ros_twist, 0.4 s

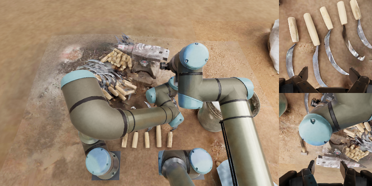R 396 -114 640, 57 0 -82, 0 100 0, 57. L 354 -103 273, 2 13 -99, 35 93 13, 88. Camera -87 48 1197, 52 0 -86, -1 -100 0

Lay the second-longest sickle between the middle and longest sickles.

finished: true
